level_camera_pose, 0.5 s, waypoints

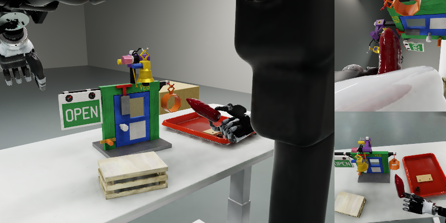R 143 256 935, -91 -42 -2, -42 91 -1, 33, tips -29 102 192, -37 165 215, -42 112 160, -63 117 152, -84 123 145. L -318 137 769, 41 87 28, -57 1 82, 20, tips 23 121 188, 24 179 198, 32 129 148, 54 134 141, 75 138 136. Camera 391, 0 25 97, 100 0 0
R536564484409458498458591499033t500500500i500500500m500500500r500500500l500500500 L421534442541587528443501582020t500500500i500500500m500500500r500500500l500500500

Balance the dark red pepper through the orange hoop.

R525561483418456537443574463000i500501500 L421534442541587528443501582025t500501500i500499500
